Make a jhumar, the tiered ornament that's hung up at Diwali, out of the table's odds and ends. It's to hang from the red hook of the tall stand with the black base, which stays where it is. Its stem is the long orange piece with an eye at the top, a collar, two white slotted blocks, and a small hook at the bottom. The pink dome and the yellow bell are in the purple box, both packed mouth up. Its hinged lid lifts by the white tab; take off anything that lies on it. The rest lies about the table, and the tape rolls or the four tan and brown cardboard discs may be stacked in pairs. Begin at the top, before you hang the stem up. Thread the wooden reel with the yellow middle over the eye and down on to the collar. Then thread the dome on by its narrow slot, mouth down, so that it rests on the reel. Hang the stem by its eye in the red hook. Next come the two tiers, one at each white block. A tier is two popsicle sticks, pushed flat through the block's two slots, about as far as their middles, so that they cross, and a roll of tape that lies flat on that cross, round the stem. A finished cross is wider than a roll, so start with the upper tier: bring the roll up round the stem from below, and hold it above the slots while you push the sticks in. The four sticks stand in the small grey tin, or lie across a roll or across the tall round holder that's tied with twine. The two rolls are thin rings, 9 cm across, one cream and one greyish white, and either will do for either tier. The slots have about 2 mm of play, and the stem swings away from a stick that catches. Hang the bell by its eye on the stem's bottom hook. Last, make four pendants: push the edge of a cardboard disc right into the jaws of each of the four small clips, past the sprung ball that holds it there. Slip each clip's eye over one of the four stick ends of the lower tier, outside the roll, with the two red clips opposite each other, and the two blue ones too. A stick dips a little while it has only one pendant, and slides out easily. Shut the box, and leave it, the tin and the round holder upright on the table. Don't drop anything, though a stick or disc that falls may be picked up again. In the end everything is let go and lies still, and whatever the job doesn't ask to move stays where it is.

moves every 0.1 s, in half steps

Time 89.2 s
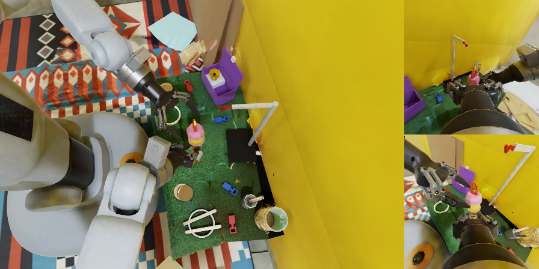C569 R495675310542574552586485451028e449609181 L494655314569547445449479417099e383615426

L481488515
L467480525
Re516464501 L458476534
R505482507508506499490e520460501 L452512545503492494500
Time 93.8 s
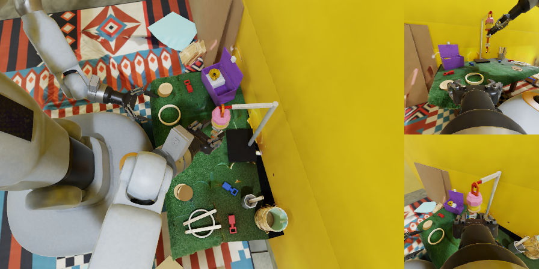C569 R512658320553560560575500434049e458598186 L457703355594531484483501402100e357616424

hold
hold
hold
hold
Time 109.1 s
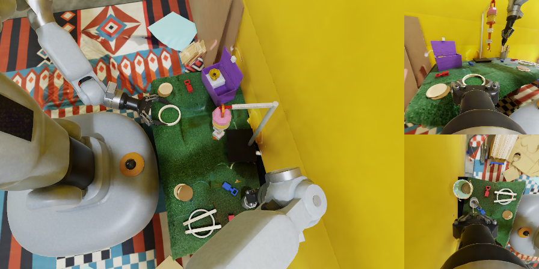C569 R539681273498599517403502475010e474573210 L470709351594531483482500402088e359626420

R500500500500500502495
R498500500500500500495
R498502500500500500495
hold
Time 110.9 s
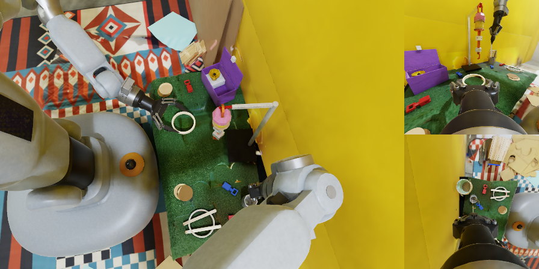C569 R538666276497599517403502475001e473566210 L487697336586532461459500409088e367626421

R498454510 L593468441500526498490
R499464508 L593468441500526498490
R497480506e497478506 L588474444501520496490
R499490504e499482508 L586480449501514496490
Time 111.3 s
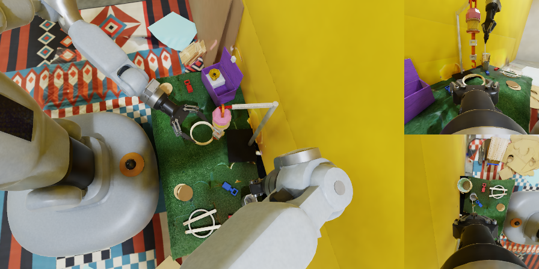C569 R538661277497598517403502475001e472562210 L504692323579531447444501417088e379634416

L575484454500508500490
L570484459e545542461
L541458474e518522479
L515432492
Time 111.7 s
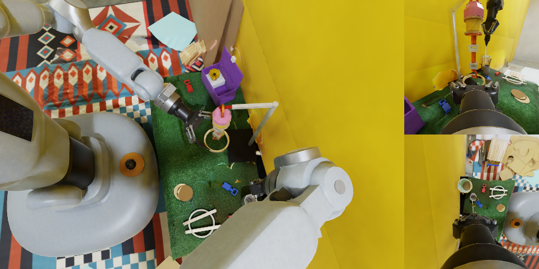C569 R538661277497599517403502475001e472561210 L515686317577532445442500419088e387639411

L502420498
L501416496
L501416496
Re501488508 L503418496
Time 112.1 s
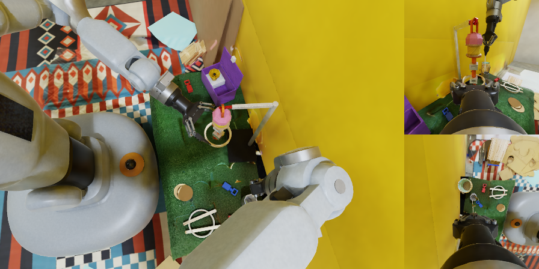C569 R538660277497598517403502475001e472561210 L515671317577532445442500418088e386635414

Re501486508 L501418496e495496505
R501500496 L500418498e495498503
L500418498
L500418498
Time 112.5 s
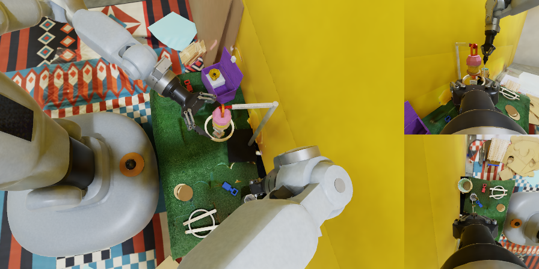C569 R538660277498599517403502474001e472560211 L515656317577532445442500418088e386633416

L500436498
L500458498
L500484498
L500492500
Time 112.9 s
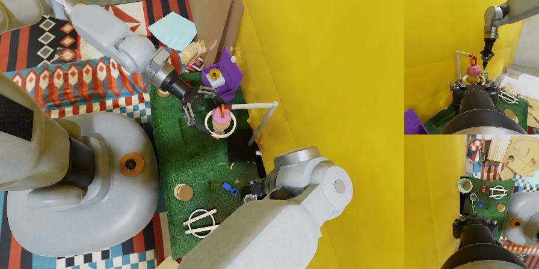C569 R538661277498599517403502475001e472560210 L515649316577531445442500419088e387632416

hold
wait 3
R481500507512506504500
R463500516525512508500
R436500520542522515500
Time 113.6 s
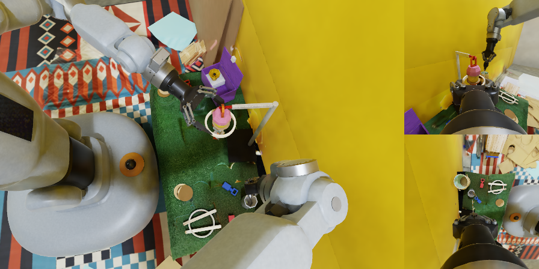C569 R533660280495595530402501481001e468562203 L515649316577531445442500419088e387632416

R414502530553528521500
R404504529559530524500
R401504532559528522500
R402506530557528522500
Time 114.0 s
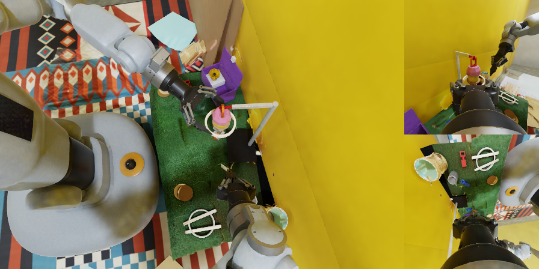C569 R515659287494573569401490501001e455575182 L515649316577531445442500419088e387632416

R397506531559528524500
R404508529559528524500
R409512523557528522500
R431520515558530520500e442560468
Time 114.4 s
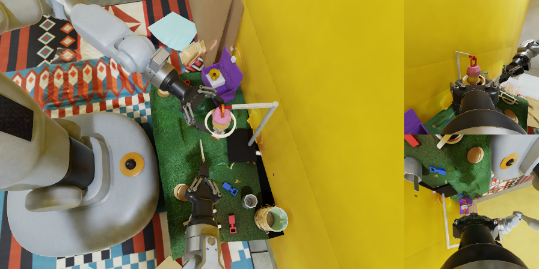C569 R499657294504535594405473513001e441587170 L515649316577531445442500419088e387632416

R446528505558530518500e466564486
R466538498558530516500
R477544494556530515500
R475542490551532525500
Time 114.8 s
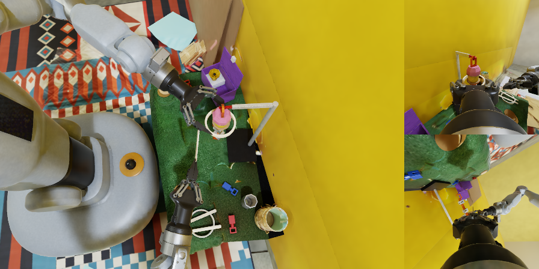C569 R495660295525492596412456520001e438600170 L515649316577531445442500419088e387632416

R474534487545534534500e470588509
R470518485539534543500e440572492
R471504481536534551500
R469494481534532550500
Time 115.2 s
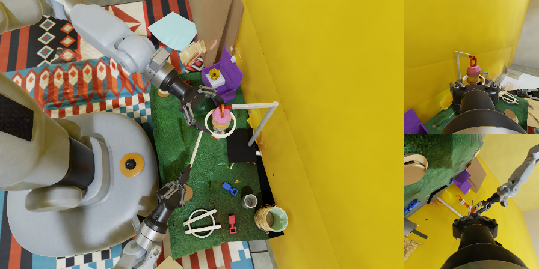C569 R491662291554479582437426523001e428613170 L515649316577531445442500419088e387632416

R473490479534532550500
R473490479534532552500
R473490479534532552500
R473488479536534551500e383542495
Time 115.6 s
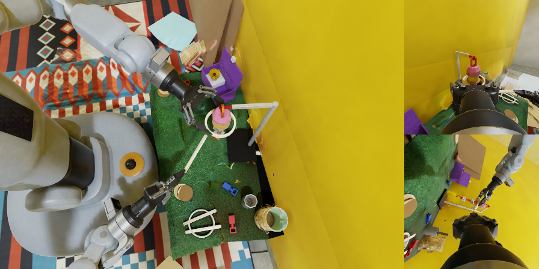C569 R488661287578487561473404513001e412621168 L515649316577531445442500419088e387632416

R473488479536534551500e367546504
R492492497526526537500
R513492516516516523500
R522492524509508510500
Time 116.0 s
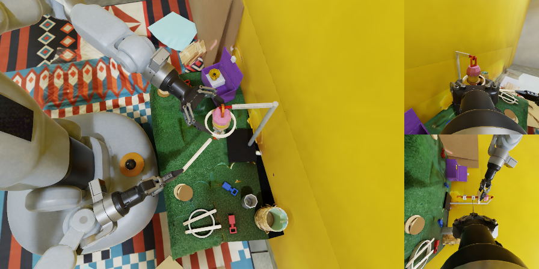C569 R487660288588498547498400499001e395630171 L515649316577531445442500419088e387632416

R521490522e471538526
R514496511e477522516
R507500497
R500502498
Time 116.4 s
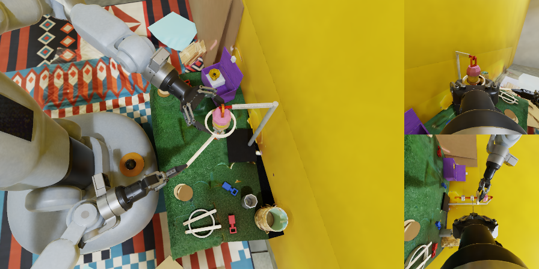C569 R490659290589498546499400498001e392635174 L515649316577531445442500419088e387632416

hold
hold
R501506504
R503508509498498498500
R502508511
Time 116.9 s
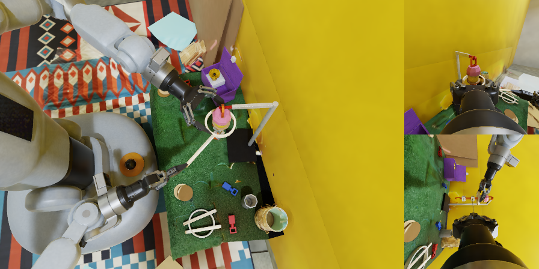C569 R490660291589498546498400499001e392636175 L515649316577531445442500419088e387632416

R500508510e460524522
R504504513e449528526
R510506504
R511500506
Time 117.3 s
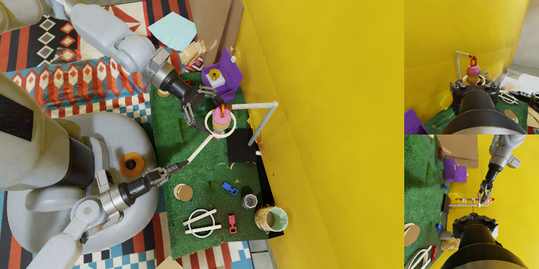C569 R491661293588498547498400499001e386640179 L515649316577531445442500419088e387632416

R511500510e470522523
R511498510e461524530
R512502502
R508500501
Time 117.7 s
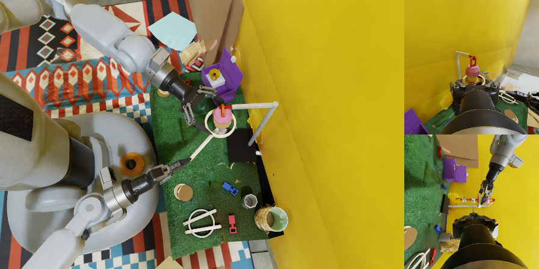C569 R492661295588498547498400499001e381644183 L515649316577531445442500419088e387632416

R504496503e468512521
R504494503e459514526
R505498497
R502496498
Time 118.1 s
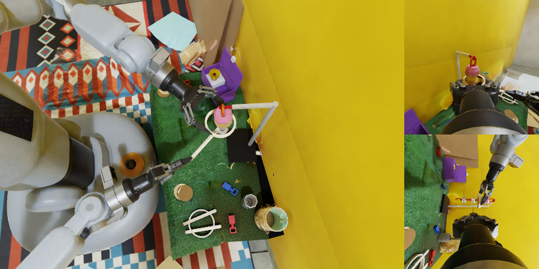C569 R493660296588498547498400499001e376646186 L515649316577531445442500419088e387632416

R502494502e475508518
R502492502e468510523
R502494498
R504500501
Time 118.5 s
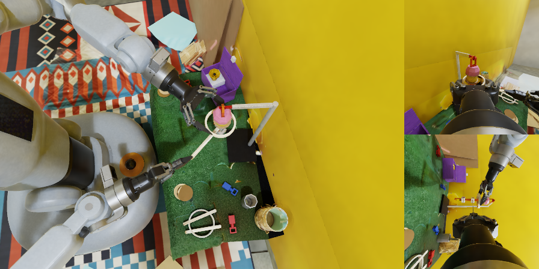C569 R493659296588498547498400499001e373647189 L515649316577531445442500419088e387632416

R505502505
R507504505e482512523
R505504507e478512525
R504504499
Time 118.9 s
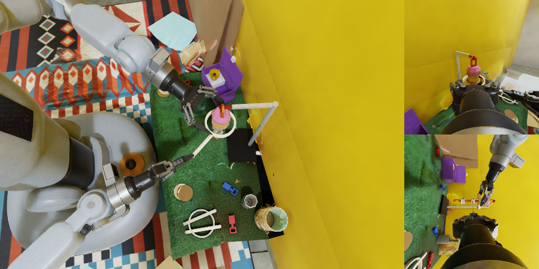C569 R494660298588497547497400499001e371649193 L515649316577531445442500419088e387632416

hold
hold
hold
hold
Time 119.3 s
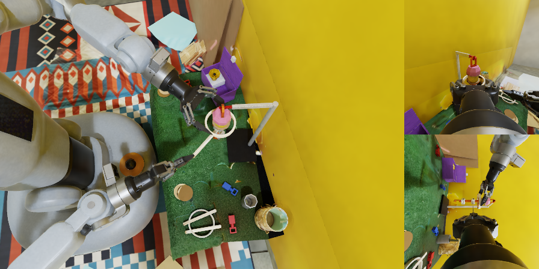C569 R495660297588497547497400499001e371649193 L515649316577531445442500419088e387632416

R500498500496502501500 L493500491
R500496502493502503500 L487500484
R503494507 L487500484
R506496511e490512523 L494502489
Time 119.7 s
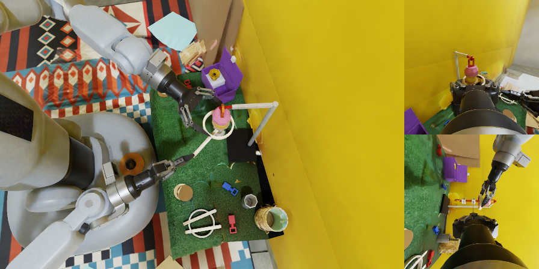C569 R495659298589500546499400502001e371650194 L513648315578531445442501418088e387632416

R514498514e491520531 L499502496
R518500513 L498502498
R523500520502502498500 L498502498
R524500526 L498502498
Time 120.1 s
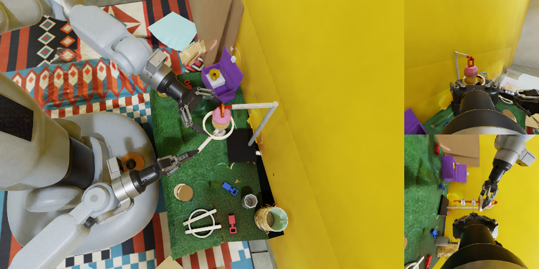C569 R498660302589499546499400500001e371654199 L513648315578531445442501418088e387632416

R522500526 L498502498
R521498522
R517498519e506516525 Le505490505
R508500512e499510520 Le505490507
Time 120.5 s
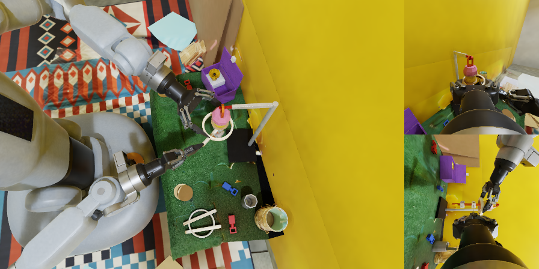C569 R502660306589498546498400500001e374657204 L513649314577532445442500419088e387632416

R509500506
R509500506
R511500510
R508500512
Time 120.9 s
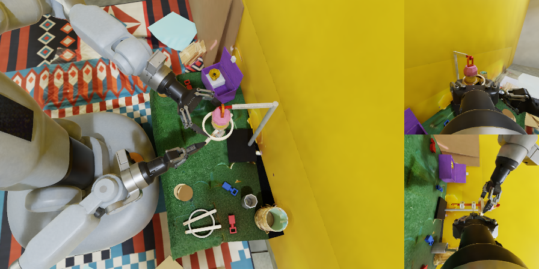C569 R503660307589498546498400500001e374659206 L513649314577531445442501418088e388631417

R508500512
R509500510
R505500505
hold
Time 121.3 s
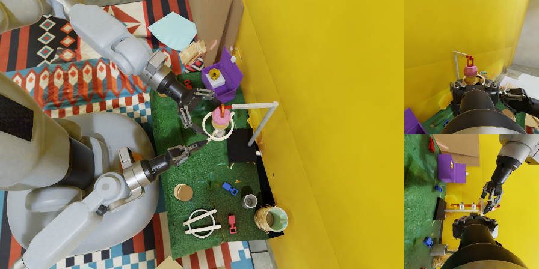C569 R505659309589498546498400500001e376659208 L513649314578531445442501418088e388631417

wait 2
R500500502500500500517
R500500502500500500517
R500500500500500500513
hold
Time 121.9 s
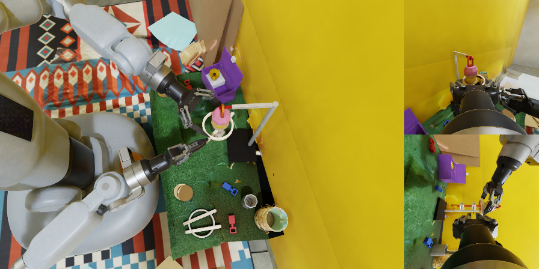C569 R504660309589499546498400500017e375659207 L513649314577531445442501418088e388631417

hold
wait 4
R489500494
R476500488
R469504468493492491500
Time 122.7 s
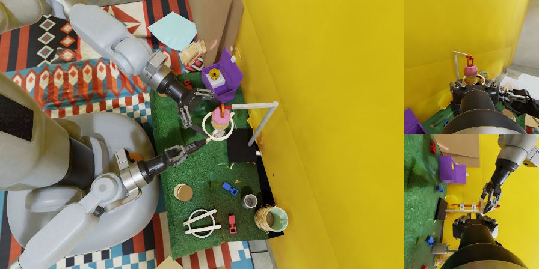C569 R502659307588497547497400501017e375657204 L513649314577531445442501418088e388631417

R471506455485486481500
R504518440470476471500
R530524440462468461500
R552524430457468454500
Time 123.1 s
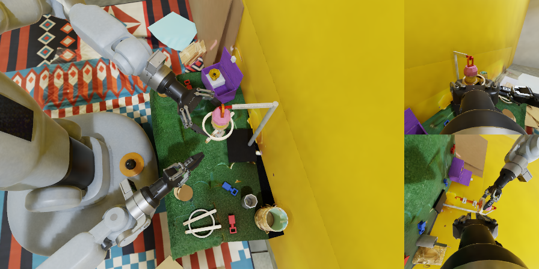C569 R502662297575489565471406517017e382648188 L513649314577531445442501418088e388631417

R554524432457468454500
R554524432459468455500
R554522432459468455500
R556522432459468457500
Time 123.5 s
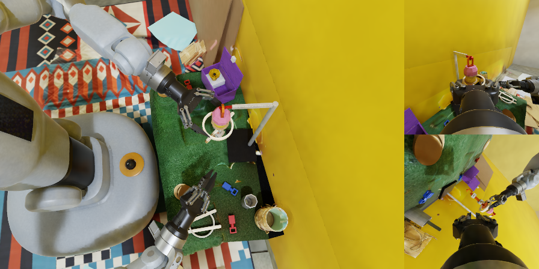C569 R510666285552489585436429530017e399640179 L513649314577531445442501418088e388631417

R556522432459468457500
R558520433459468455500
R558518433461468457500
R560514433461470457500
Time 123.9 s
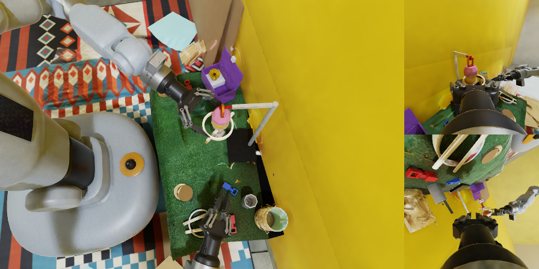C569 R518671273526503596411463526017e418635179 L513649314577531445442501418088e388631417

R560514433461470455500
R560512435463468455500
R559512437463468455500
R557512451465470458500
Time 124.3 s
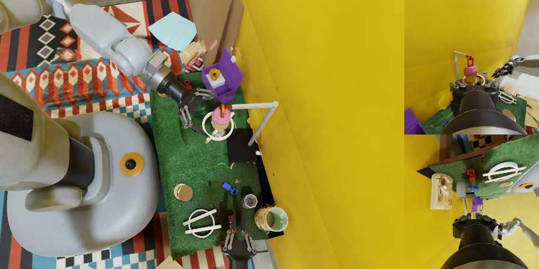C569 R527676260506526596400500506017e436630184 L513649314577531445442501418088e388631417

R555514463468474462500
R535510500483486479500e552470519
R516506527495496495500e523482506
R497516520
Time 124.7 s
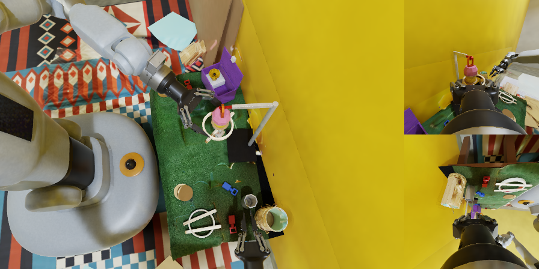C569 R533678260502536593401513497017e445625188 L513649314577531445442501418088e388631417

R497506508
hold
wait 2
R504506513
R507512521
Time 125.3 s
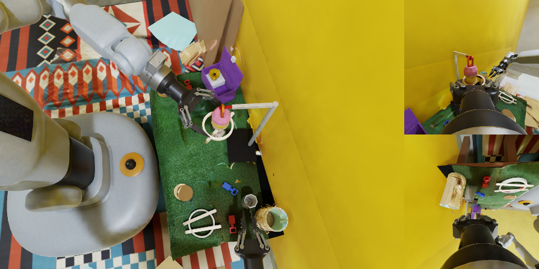C569 R533679262501537593401513496017e446626189 L513649314577531445442501418088e388631417

R506512525
R505510519
R502506511
R500504510e505488495
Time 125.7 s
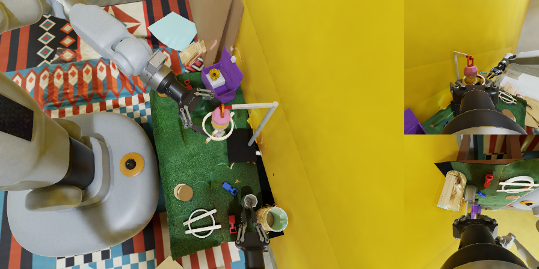C569 R534681265501536593401513496017e447627191 L513649314577531445442501418088e388631417

R500506510e505486495
R498508510
R500504510
R500504512
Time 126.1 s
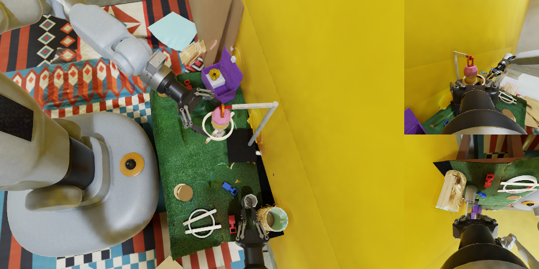C569 R534682267501537593401513496017e448625190 L513649314577531445442501418088e388631417

R500502510
R499502506
hold
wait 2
R500502502500500500495
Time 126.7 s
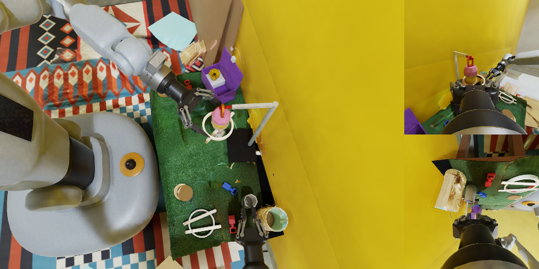C569 R534682268501537593401513496017e448626191 L513649314577531445442501418088e388631417

R500500502500500500495
R498500502500500500493
R500500500500500500494
R498502498500500500495
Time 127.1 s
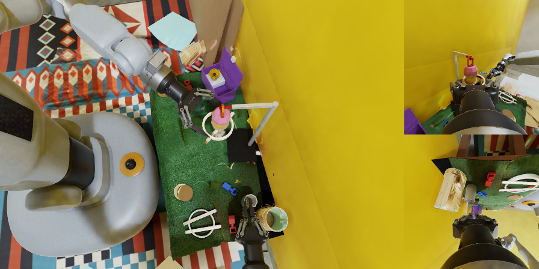C569 R534682269501536593401513496007e448626191 L513649314577531445442501418088e388631417

R500502498500500500495
R500500500500500500495
hold
hold
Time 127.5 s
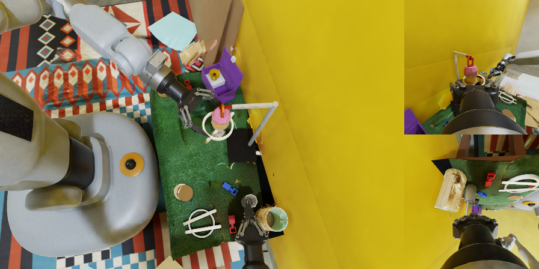C569 R534682268501536593401513496001e448625190 L513649314577531445442501418088e388631417

hold
R500500500500500500506
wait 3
R498484498 L503498505
R494470497 L507496509
R495446495 L508494513500500498490
R492428497 L510494514
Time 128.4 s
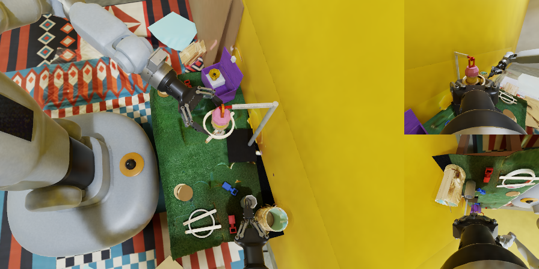C569 R533675268501537593401512496001e446623187 L514648316577531445442501419088e388630417

R492418497 L507496509
R494416497502500500500e488456463 L503498505
R506424511510508524500e507468485
R514438523516516549500
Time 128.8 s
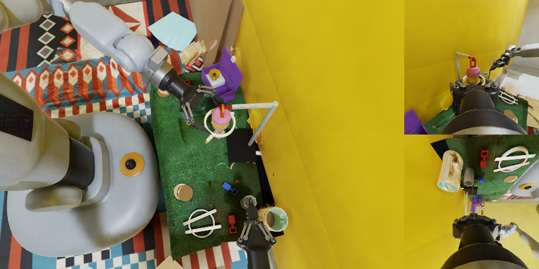C569 R533659269501532595400499501001e445617182 L514647316578531445442501419088e388630418

R517454531519518558500
R521460532519518558500
R523470532521518558500
R523478532521520558500
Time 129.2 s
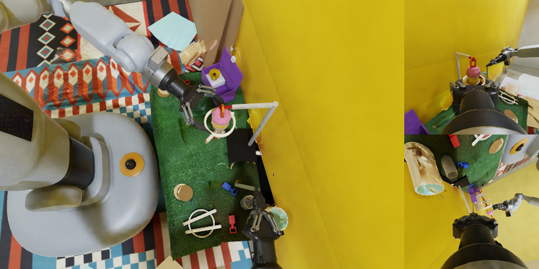C569 R536652275503519598411455511001e448619186 L514647316578531445442501419088e388630418

R523490530520520560500
R519496530520520560500
R521504532520520560500e499514508
R517508533520518560500e497514506
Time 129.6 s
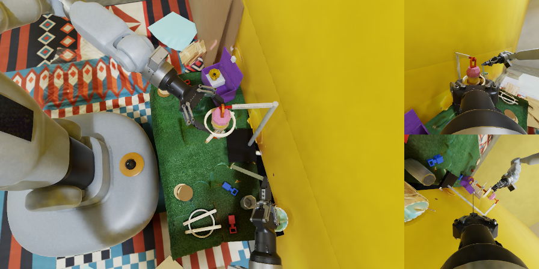C569 R542650281513506599442419512001e447623188 L515647316578531445442501419088e388630418

R514524535516516560500
R514526535518516560500
R515534533520518560500
R512550535516516560500
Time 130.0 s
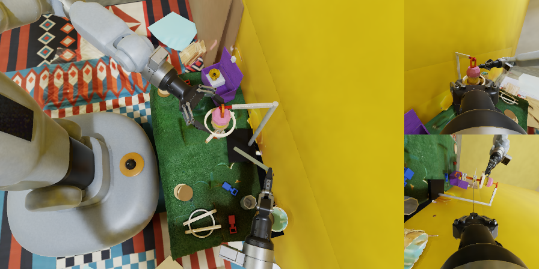C569 R547654288526498597485401502001e447624188 L515647316578531445442501419088e388630418

R487544538509508542500
R466528545504504523500
R466508535503502509500e494484485
R467504525e502478486
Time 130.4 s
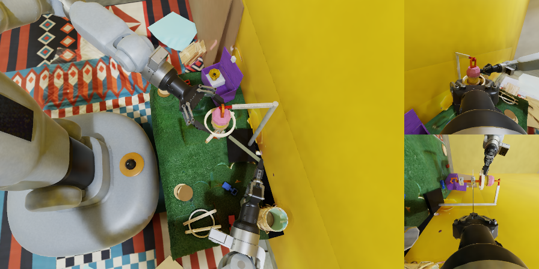C569 R542659295529499596500400499001e447622187 L515647316578531445442501419088e388630418

R484500511
R495498503
hold
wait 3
R497498506502504500500
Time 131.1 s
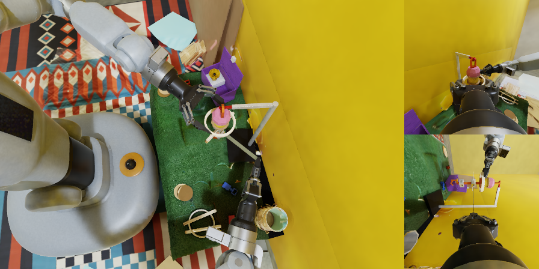C569 R541659296530499595500400499001e447621186 L515647316578531445442501419088e388630418

R492496513504506503500
R483502515
R486500514
R488500510e505488495
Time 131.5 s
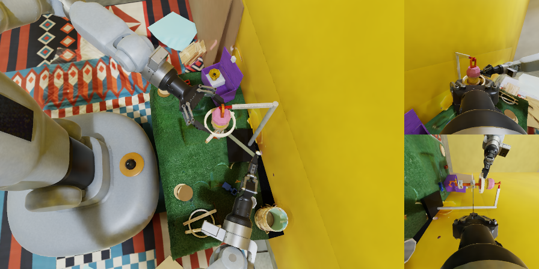C569 R539659299532498595501400498001e446621185 L515647316578531445442501419088e388630418

R488500510e507484495
R486500510
R488498510
R493498507
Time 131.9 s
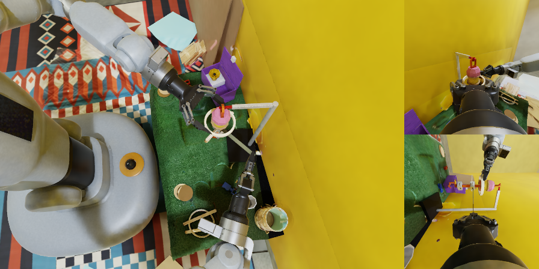C569 R537658300531498595501400498001e446619184 L515647316578531445442501419088e388630418

R495498505
R498498502
R498496502
R497496504e509486497
